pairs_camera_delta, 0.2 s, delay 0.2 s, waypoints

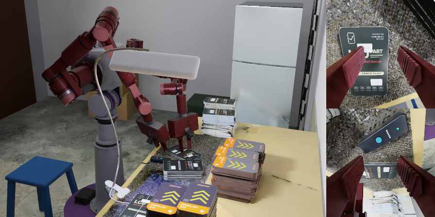R -11 182 1771, 31 75 58, -68 -25 69, 44. L 108 191 1797, 9 97 24, -73 23 -64, 45. Camera 865, 0 -94 -34

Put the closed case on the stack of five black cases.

R: position x=+0 y=+0 z=+0 grip=-1 | L: position x=+20 y=+6 z=+25 rotation rx=-13.2 ry=-4.3 rz=+2.3 grip=-1
